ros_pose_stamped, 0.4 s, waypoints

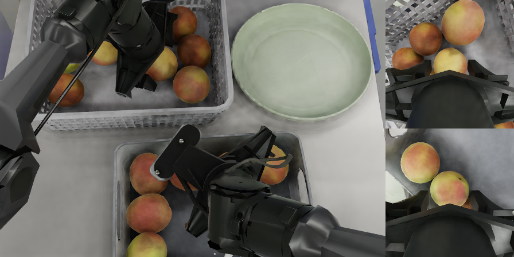R 298 -31 46, 57 0 -82, -65 61 -45, 61. L 488 73 34, 23 -20 -95, -89 36 -29, 64. Camera 3 1 726, 47 2 -88, 1 -100 -2
right_pose: {position: {x: 0.2984, y: -0.0315, z: 0.0459}, orientation: {x: -0.424, y: 0.856, z: -0.131, w: 0.267}}
right_gripper: {position: 0.0613}
left_pose: {position: {x: 0.4878, y: 0.0732, z: 0.0338}, orientation: {x: -0.547, y: 0.823, z: -0.148, w: 0.039}}
left_gripper: {position: 0.0642}

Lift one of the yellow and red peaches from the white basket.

right_pose: {position: {x: 0.2979, y: -0.0362, z: 0.0430}, orientation: {x: -0.414, y: 0.861, z: -0.134, w: 0.262}}
left_pose: {position: {x: 0.4887, y: 0.0718, z: 0.0331}, orientation: {x: -0.547, y: 0.824, z: -0.146, w: 0.036}}
left_gripper: {position: 0.0478}
